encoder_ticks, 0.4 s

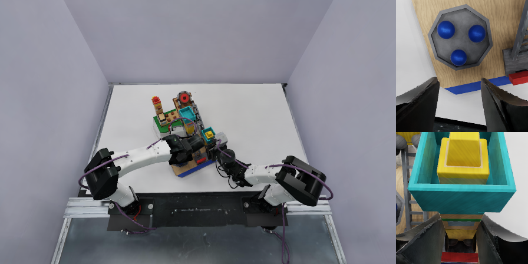R joints 54 81 18 48 27 7, 264 -62 94, 88 44 -21, 45 -89 1, 31. L joints -57 88 65 -55 -28 -69, 197 85 95, 49 12 -86, 24 -97 0, 52. Camera -173 14 950, 51 -2 -86, -1 -100 1
2660,2965,2248,2595,2354,2126,31,1400,3054,2782,1423,1724,1267,52

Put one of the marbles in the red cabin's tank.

2660,2965,2248,2595,2354,2126,17,1399,3058,2773,1421,1736,1264,50
